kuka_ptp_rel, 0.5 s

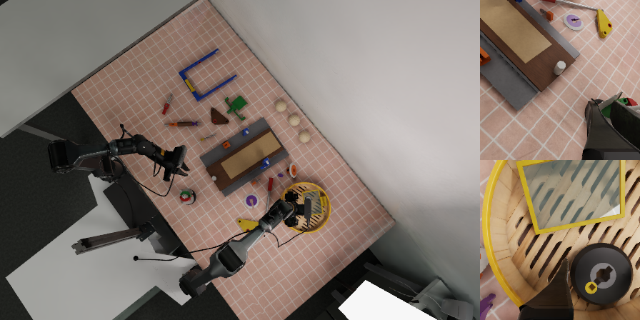R joints 2 128 -104 -16 56 50, 513 -338 61, 27 -23 -94, -65 -76 0, 77. L joints -23 79 -47 -53 40 59, 254 63 160, 24 -66 -71, -78 -57 27, 17. Camera 341 -178 1400, 9 11 -99, 78 -63 0

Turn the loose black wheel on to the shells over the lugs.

R: PTP_REL {A1 -0.01, A2 0.80, A3 -0.04, A4 -0.16, A5 -0.79, A6 0.27}
R: GRIP(77.8)
L: GRIP(17.3)
